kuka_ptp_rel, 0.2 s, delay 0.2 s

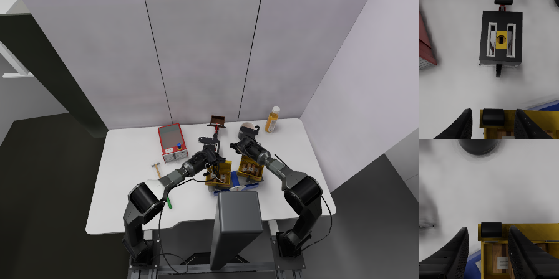R joints 33 105 -80 -26 58 63, 388 -161 182, 42 -15 -89, -34 -94 0, 36. L joints -50 108 -88 23 55 -51, 350 13 182, 46 -6 -89, -14 -99 -1, 37. Camera -127 34 1072, 55 -3 -84, -5 -100 0

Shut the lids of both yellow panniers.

R: PTP_REL {A1 0.05, A2 -0.09, A3 0.10, A4 -0.11, A5 -0.17, A6 -0.03}
R: GRIP(29.8)
L: PTP_REL {A1 0.11, A2 0.01, A3 0.00, A4 -0.30, A5 -0.08, A6 0.27}
L: GRIP(30.6)
